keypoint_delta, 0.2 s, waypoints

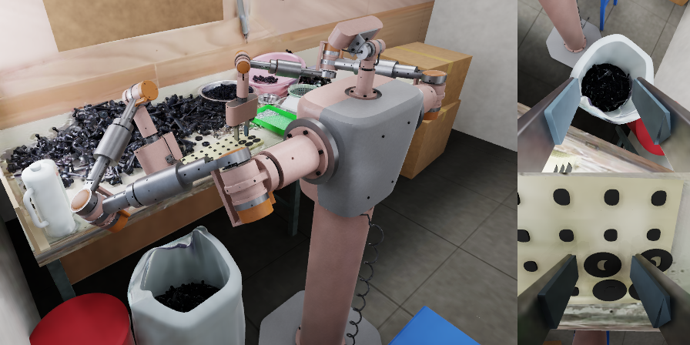R -70 695 1282, -5 99 8, 70 -2 71, 45. L -245 650 863, 37 89 -26, -39 -10 -91, 46. Camera 740, 0 56 83, 100 0 0

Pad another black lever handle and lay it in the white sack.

R500506500497500496503500503 L500500500502501504498500496
